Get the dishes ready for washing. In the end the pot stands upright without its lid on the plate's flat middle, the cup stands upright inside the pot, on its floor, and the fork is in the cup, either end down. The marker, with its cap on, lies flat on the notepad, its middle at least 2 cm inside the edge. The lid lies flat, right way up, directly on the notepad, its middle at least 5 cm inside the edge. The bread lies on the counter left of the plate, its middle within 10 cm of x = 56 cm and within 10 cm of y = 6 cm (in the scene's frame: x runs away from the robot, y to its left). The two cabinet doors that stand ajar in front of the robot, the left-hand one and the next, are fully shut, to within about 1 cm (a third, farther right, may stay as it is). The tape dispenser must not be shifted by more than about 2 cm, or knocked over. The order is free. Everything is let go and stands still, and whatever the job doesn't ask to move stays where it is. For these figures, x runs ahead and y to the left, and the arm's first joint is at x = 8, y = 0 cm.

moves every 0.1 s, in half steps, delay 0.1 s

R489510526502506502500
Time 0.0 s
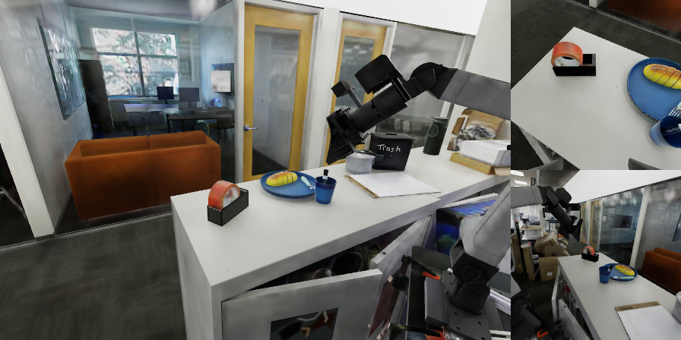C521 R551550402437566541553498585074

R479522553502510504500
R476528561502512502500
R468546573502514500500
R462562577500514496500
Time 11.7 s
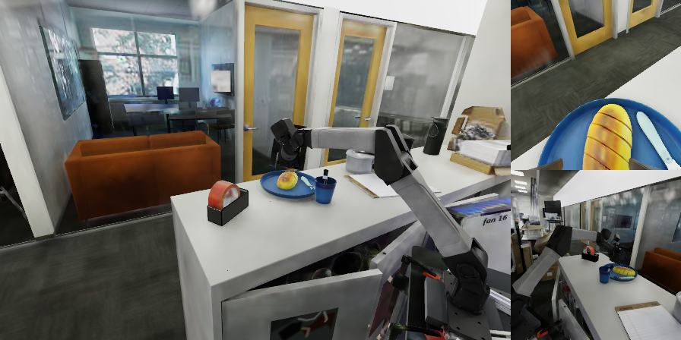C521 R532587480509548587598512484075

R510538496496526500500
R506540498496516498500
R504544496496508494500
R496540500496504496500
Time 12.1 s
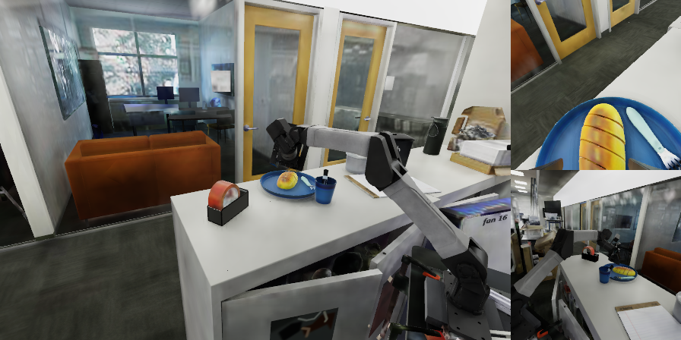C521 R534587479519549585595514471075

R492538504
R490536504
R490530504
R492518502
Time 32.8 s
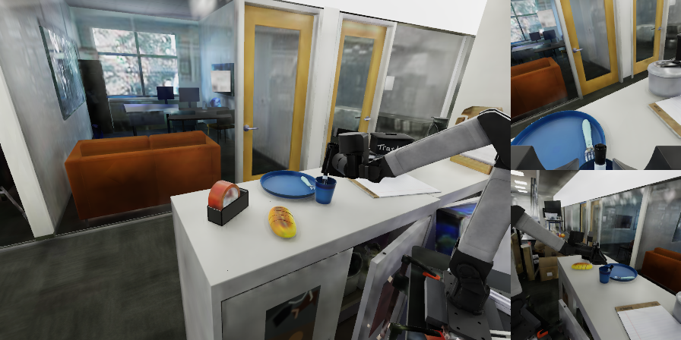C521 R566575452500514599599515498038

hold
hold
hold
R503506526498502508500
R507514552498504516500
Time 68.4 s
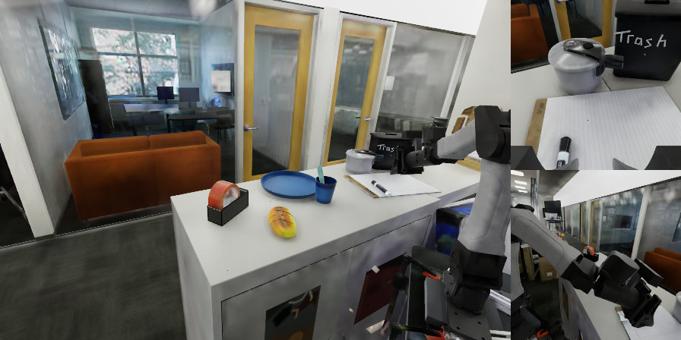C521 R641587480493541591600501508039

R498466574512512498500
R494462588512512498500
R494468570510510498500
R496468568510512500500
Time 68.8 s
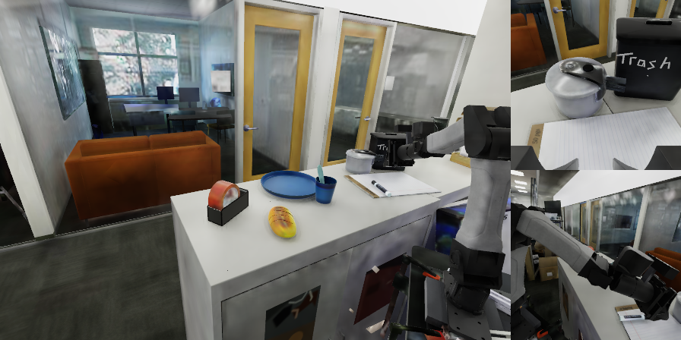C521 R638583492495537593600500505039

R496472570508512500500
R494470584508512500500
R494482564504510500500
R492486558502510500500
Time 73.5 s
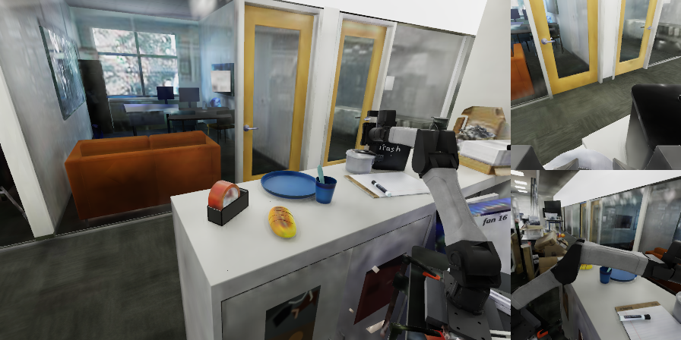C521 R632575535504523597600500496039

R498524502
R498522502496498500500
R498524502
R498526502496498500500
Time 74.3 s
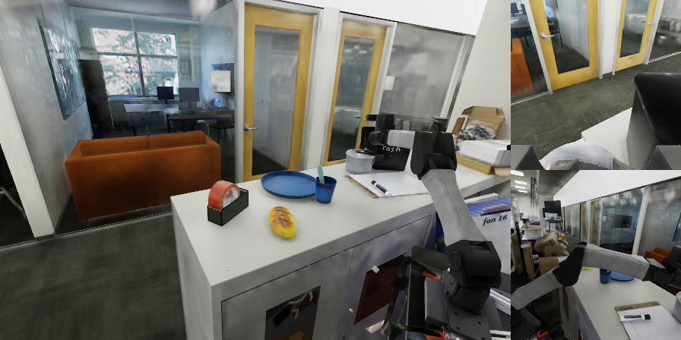C521 R632580536504526597600500496039

R498512500
R498512500
R498512500
R500512500
R500510500
R500504500
R500504500
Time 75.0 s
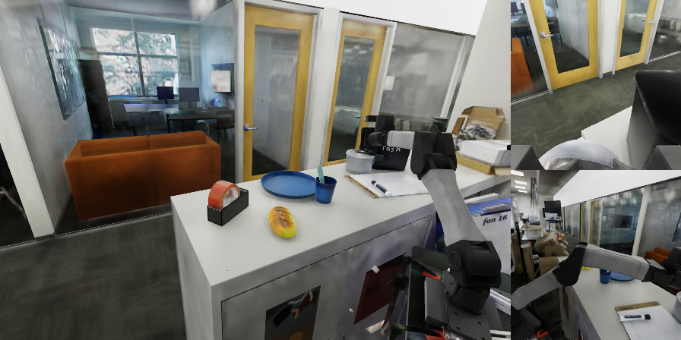C521 R632581536504526597600500496039

R500504498
R500504498
R500504498
R500504498
R500504498
R500504498
R500504498
R500504498
R500504498
R500504498
R500504498
R500504498
R498504498
R498504498
R500504498
R500504498
R500504498496500500462
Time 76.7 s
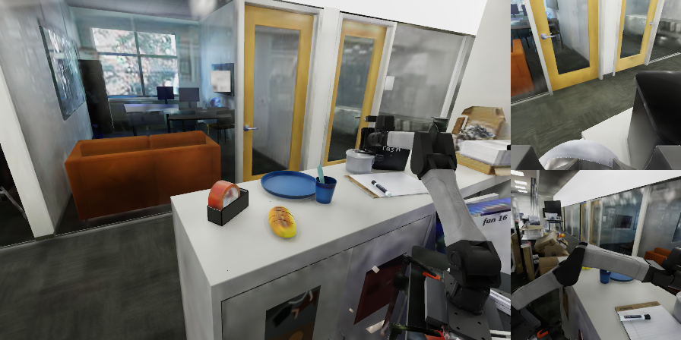C521 R632581536504525597600500496039

R500502498496500500462
R502502498496502498476
R502504498
R502504498
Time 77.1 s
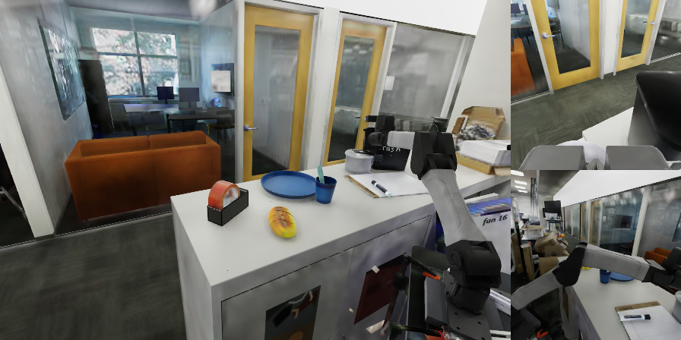C521 R632580536503526597600500497000

R502504500
hold
R502482498502502500500
R502458496508502500500
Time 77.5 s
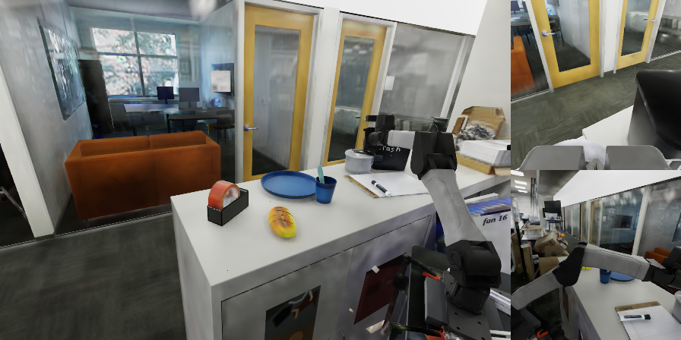C521 R632581536503527596600500497000

R500440496512502500500
R502422494514502500500
R502422494514502500500
R502424494514502500500
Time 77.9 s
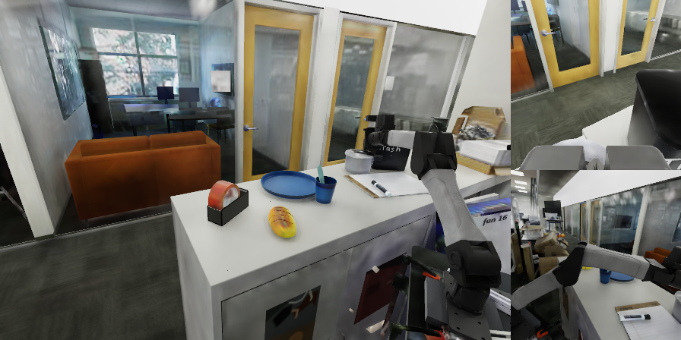C521 R632581535503528596600500496000

R502424494516502500500
R500424496516500500500
R502424496516500500500
R502424496516500500500
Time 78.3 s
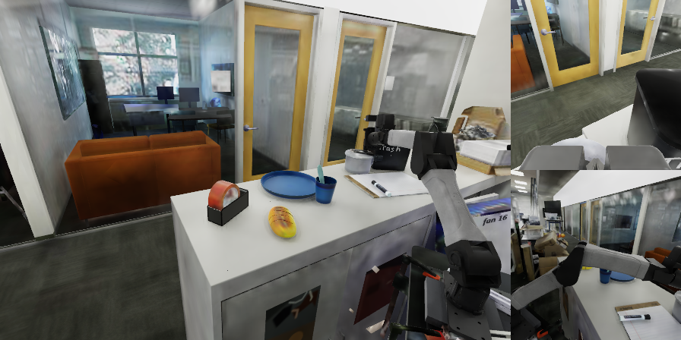C521 R632581535503528596600500496000

R500426496516500500500
R502428498516500500500
R502436500516500500500
R500456502512500500500
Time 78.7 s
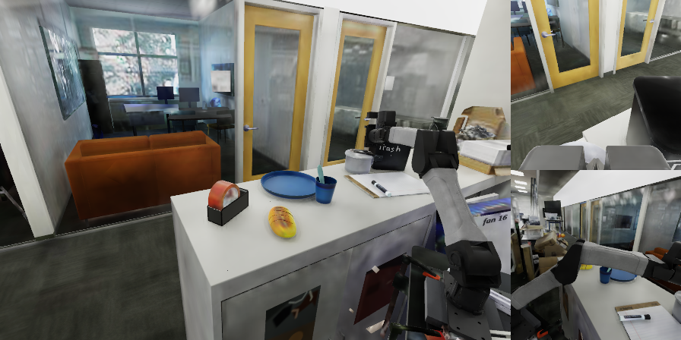C521 R632574534503525597600500496000

R500480506508500500500
R502502508
R500510508
R500510506
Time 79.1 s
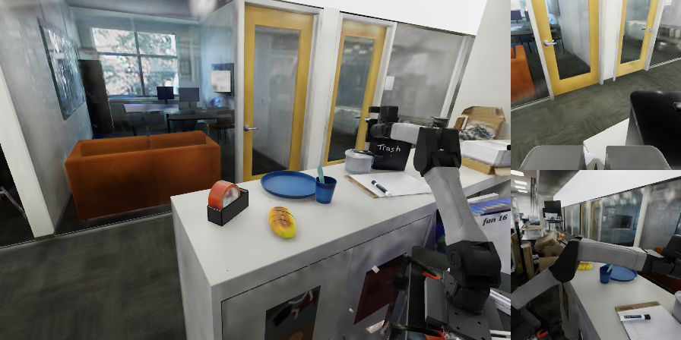C521 R632570534503522597600500496000

R502512506
R502516504
R500516504
R500518504
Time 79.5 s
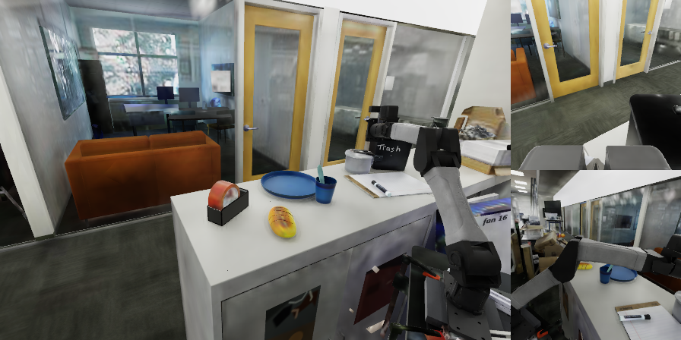C521 R632569535503520598600500496000

R500518502
R500518502
R500518502
R500516502
R500516502
R500516502
R500514502
R500510502
R500504500
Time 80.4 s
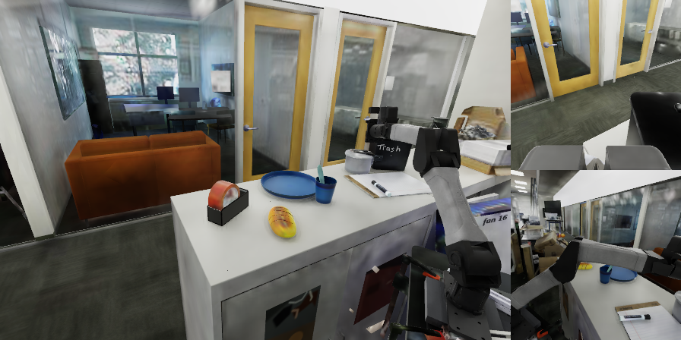C521 R632571535503521598600500496000

hold
R500496500
R500496500
R499490480498502500500
R499486462496502500500
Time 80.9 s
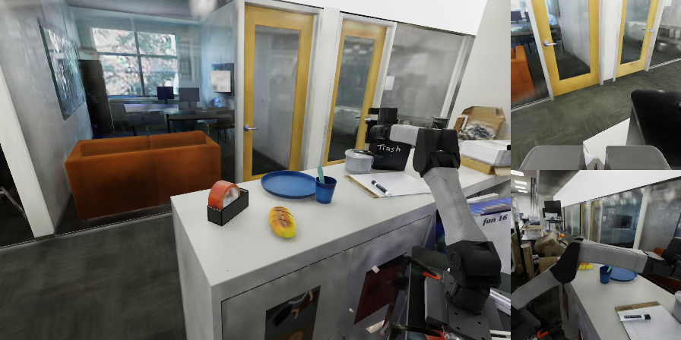C521 R632572535503522598600500496000

R499484446494502500538
R498452442500502500538
R501424446506502500531
R499424456508500500509
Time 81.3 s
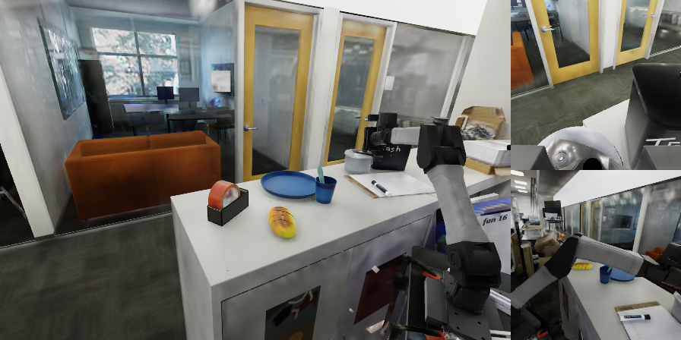C521 R632579529504530595600500496035

R499434468510500500500
R499444476510500500500
R499450478510500500500
R499452480510500500500
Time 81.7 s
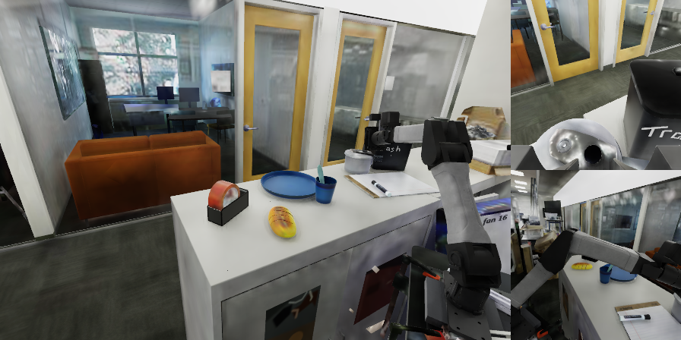C521 R632579525504532595600500496039

R499448480512500500500
R499442480512500500500
R500442482510500500500
R500442486510500500500
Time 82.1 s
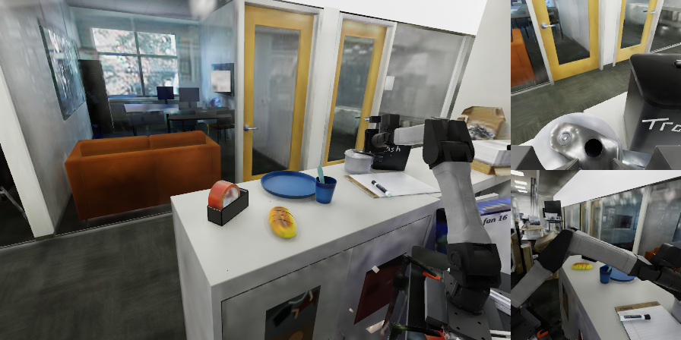C521 R632581524504532595600500496039

R500442486510500500500
R500442486510500500500
R498442486510500500500
R500442490510500500500
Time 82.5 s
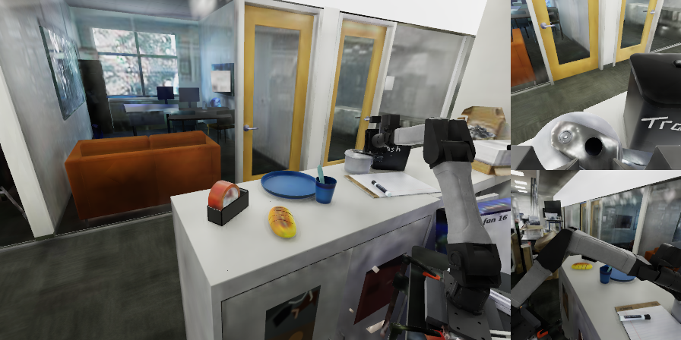C521 R632580523504531595600500496039

R500452494508500500500
R500472498
R500496500
R500508502
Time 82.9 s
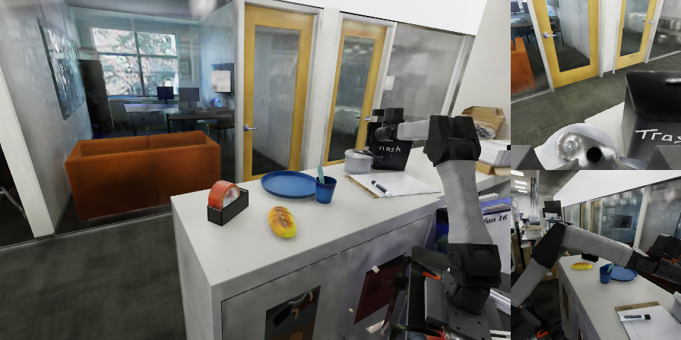C521 R632572522504527596600500496039

R500510502
R500510502
R500510502
R500510502
R500508502
R500510502
R500510502
R500508502
R500508502
R500508502
R500508502
R500508502
R500508502
R500510502
R500512502
R500512500
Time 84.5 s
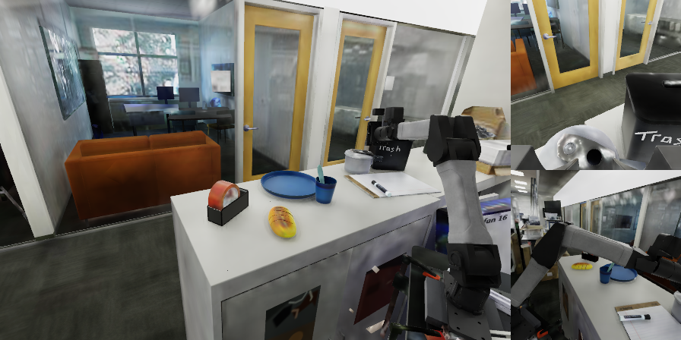C521 R632572522504526596600500496039

R500512500
R500508500
R500504498
hold
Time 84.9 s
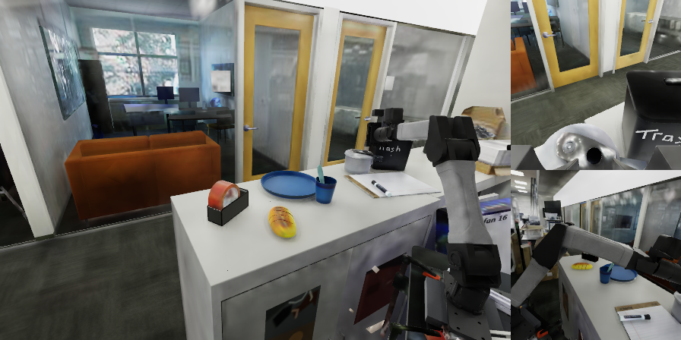C521 R632573522504527596600500496039

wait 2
R498504516502500500500
R499508532504500500500
R499510544506500500500
R499512542506500500500
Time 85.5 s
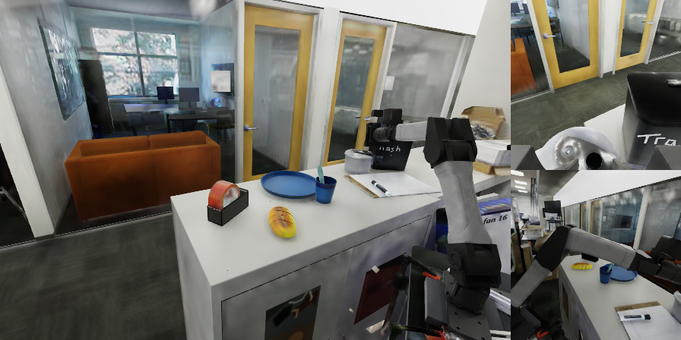C521 R632574525504526596600500496039

R499508528
R498496514
R498488506
R496484504
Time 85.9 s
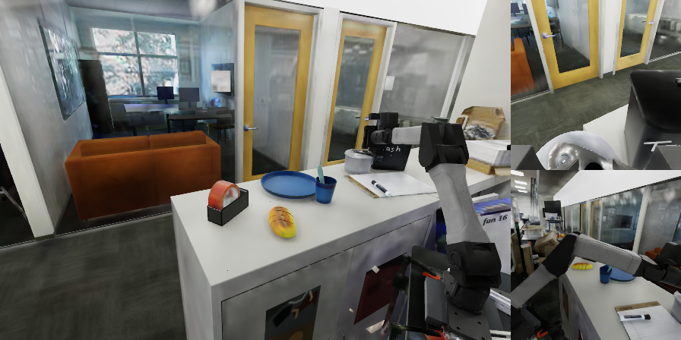C521 R632577529504526597600500496039

R498486504
R498488504
R498488504
R498502504
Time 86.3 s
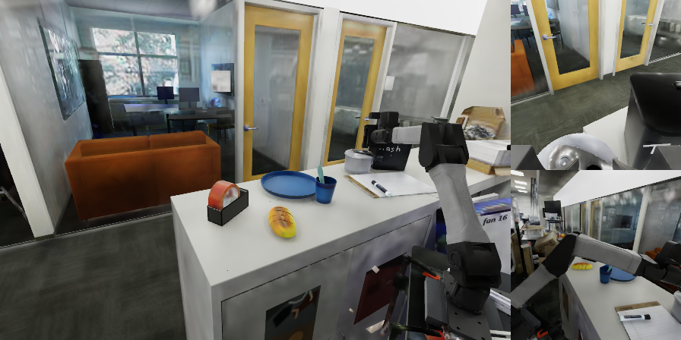C521 R632576530504525597600500496039

R498516502498500500500
R498524502
R498524502
R498526502
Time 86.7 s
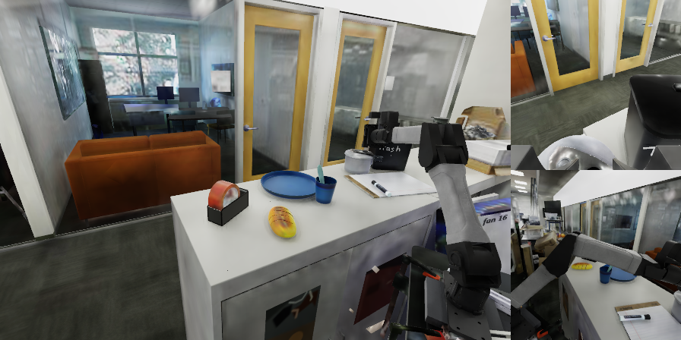C521 R632576530504525597600500496039

R498528502496500500500
R498530504
R498534504
R498528502
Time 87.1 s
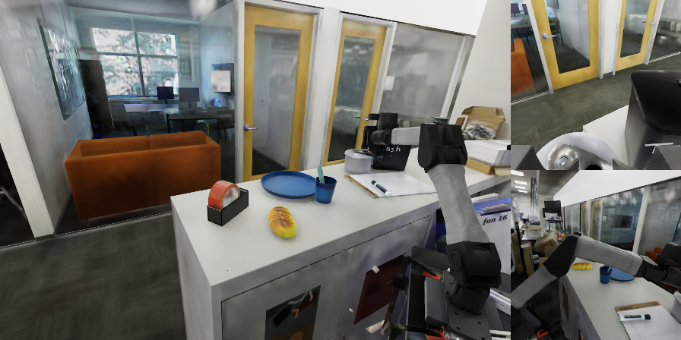C521 R632579530504526596600500496039

R498518502
R498512500
R498512500
R498512500
R498512500
R498512500
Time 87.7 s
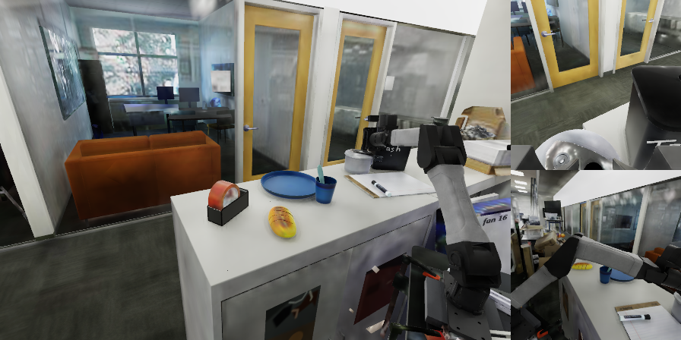C521 R632580530504526596600500496039

R498512500
R498506500
hold
hold
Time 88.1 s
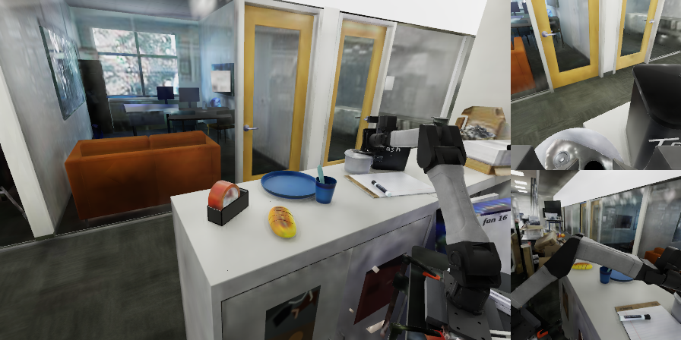C521 R632581530504526596600500496039

R500504498
R502504498
R502504498
R502504498
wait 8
R500502498496500500462
R500502498496500500462
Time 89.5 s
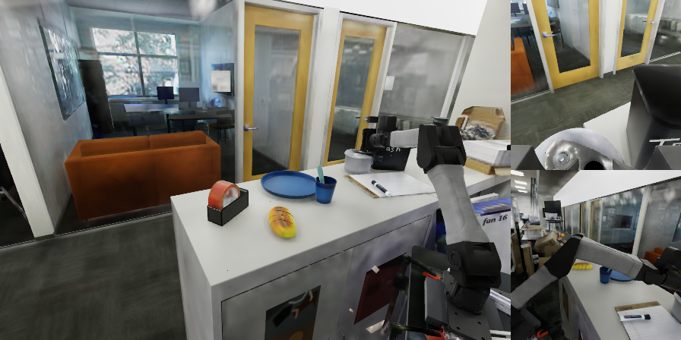C521 R632581531504526597600500496024

R500504498496500500477
R500502498496500500482
R500502498496500500482
R500502498496500500482
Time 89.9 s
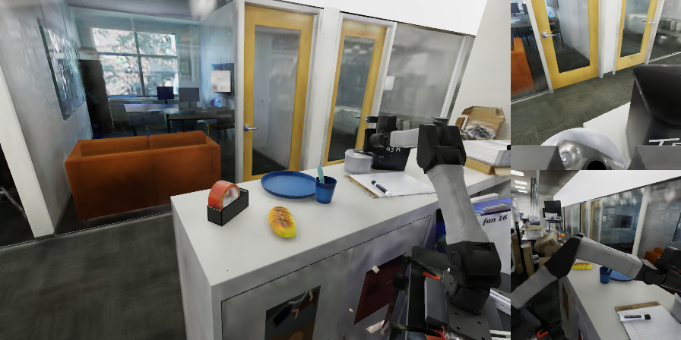C521 R632581531504526597600500496019

R500482496500500500490
R500460496506500500490
R500442494510500500490
R500424492512500500490
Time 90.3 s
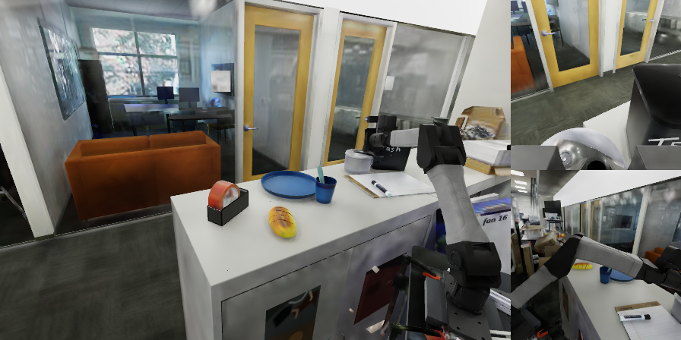C521 R632581530504527596600500496019

R500424492512500500490
R500426492512500500490
R500426494514500500490
R500426494514500500490
R500426494514500500490
R500426494514500500490
R500428494514500500490
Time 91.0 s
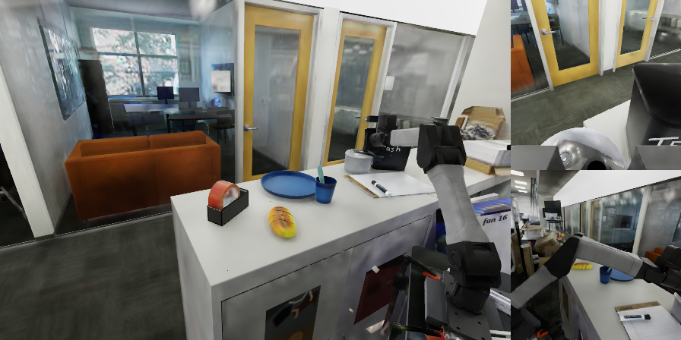C521 R632580530504528596600500496019

R500432498514500500490
R500440500514500500490
R500456504514500500490
R500476506510500500490
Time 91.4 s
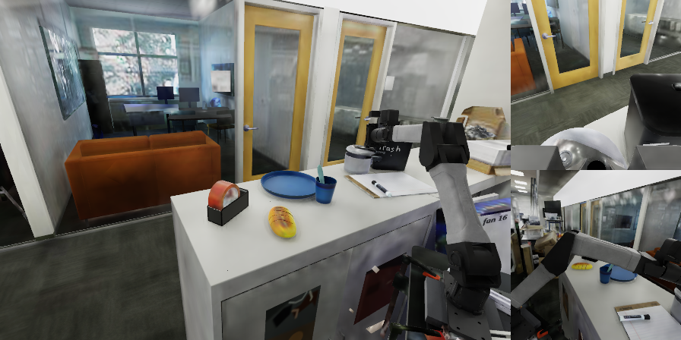C521 R632574528504526597600500496019

R500488508508500500490
R500496508
R500498508
R500500506
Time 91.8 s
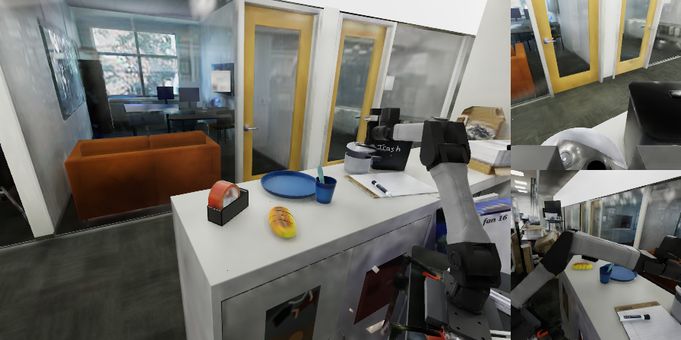C521 R632571529504523597600500496019

R500506504
R500510502
R500512502
R500514500
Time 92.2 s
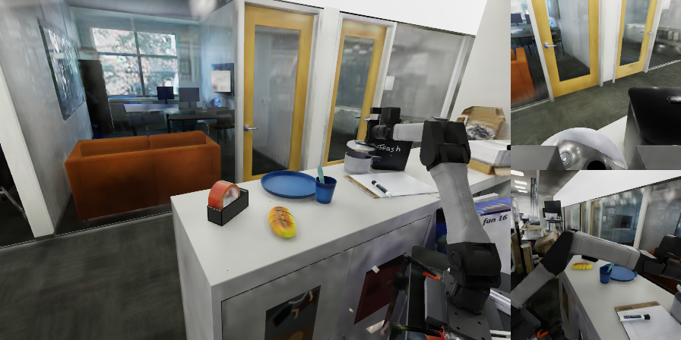C521 R632570529504520598600500496019

R500514500
R500514500
R500514500
R500514500
R500514500
R500514500
R517504478496504500490
R535492455498506500490
R540484443498508500490
R552448435506512498490
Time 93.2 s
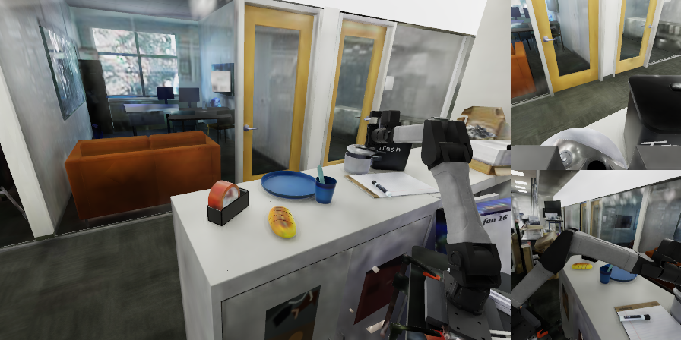C521 R632577525504528596600500495019

R564414432516514498490
R568404428518514498490
R555414444518512498490
R553440447516512498490
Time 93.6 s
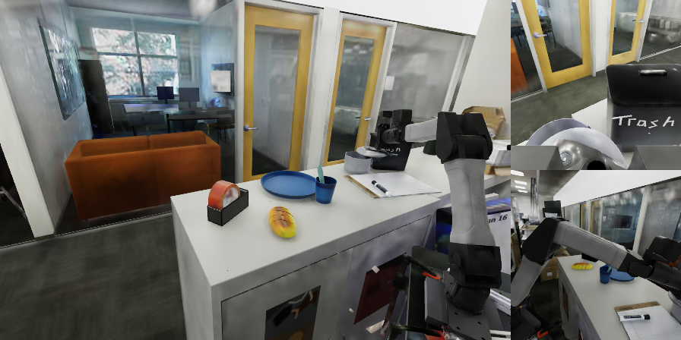C521 R640572515510526596599500490019

R552470439510512498490
R556494426506512498490
R550488441506510498490
R551486445510510498490
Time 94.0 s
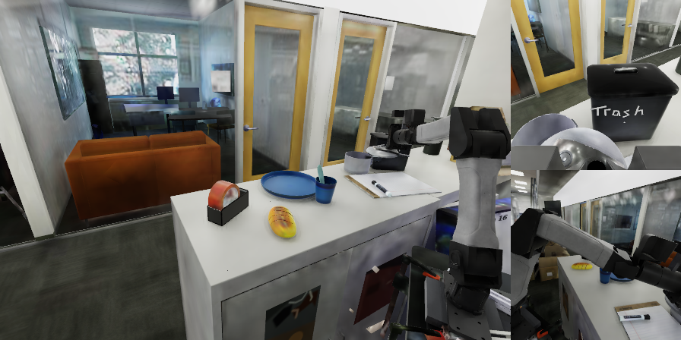C521 R647571506515525596599500484019

R549484447514510496490
R548496437512510496490
R541490449512508496490
R539502457510506498490
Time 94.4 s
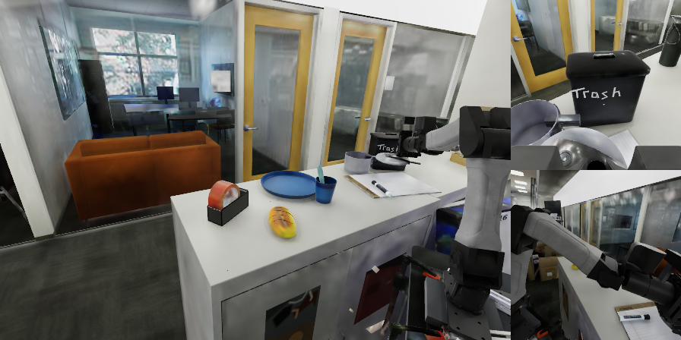C521 R655577496521525594598500478019

R535512461510506498490
R525508467510504498490
R519520475506502498490
R514522484506500498490
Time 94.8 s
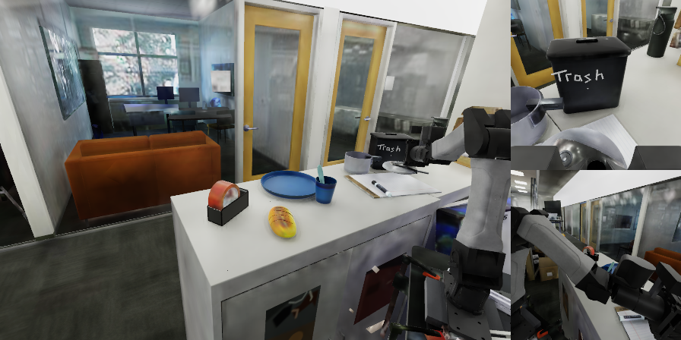C521 R660583491525525593597500474019

R510508492508500498490
R508520494504498498490
R506530498500498500490
R506542500
